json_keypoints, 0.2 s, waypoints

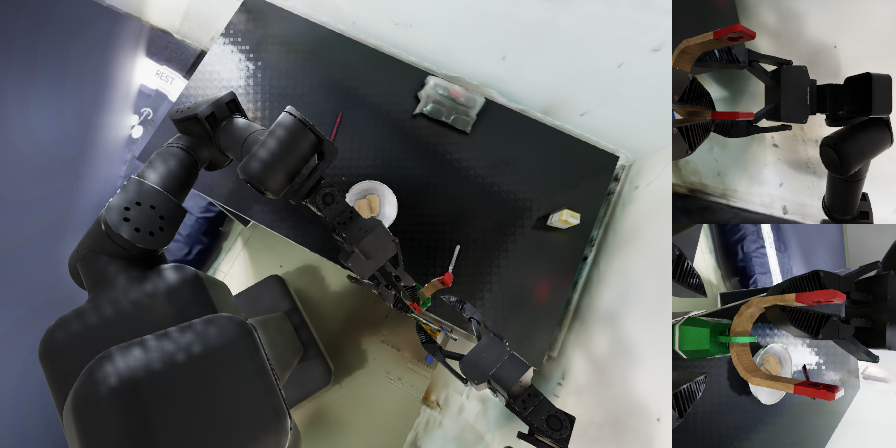R 371 -88 149, -17 84 -52, 97 22 4, 60. L 333 -48 205, 20 -90 -38, -98 -20 -3, 6. Camera 228 19 808, 11 19 -98, 87 -49 0
{"right": {"points": [391.0, -188.8, 211.4, 331.8, -97.1, 147.4, 409.5, -79.4, 150.7]}, "left": {"points": [309.0, 60.9, 250.8, 320.1, -50.2, 204.9, 345.5, -45.0, 205.8]}}

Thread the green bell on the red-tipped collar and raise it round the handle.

{"right": {"points": [398.1, -216.2, 227.8, 340.0, -124.2, 163.1, 419.3, -107.3, 166.8]}, "left": {"points": [304.5, 60.1, 249.1, 318.5, -50.4, 203.4, 338.0, -46.4, 204.1]}}
